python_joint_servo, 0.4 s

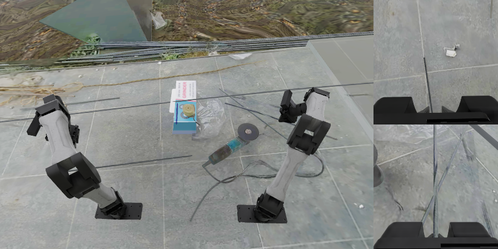R joints -29 139 126 -77 -40 -97, 454 -473 57, 32 56 -77, 91 -40 8, 7. L joints 34 86 88 -77 -20 -54, 221 484 191, 0 42 -91, 100 0 0, 22. Camera -198 -22 946, 57 4 -82, 3 -100 -3
right.servo_j([-0.510, 2.421, 2.191, -1.336, -0.703, -1.695])
right.gripper.move(0.007)
left.servo_j([0.586, 1.503, 1.540, -1.351, -0.357, -0.943])
left.gripper.move(0.022)

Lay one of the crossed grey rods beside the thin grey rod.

right.servo_j([-0.481, 2.223, 1.971, -1.350, -0.705, -1.781])
right.gripper.move(0.000)
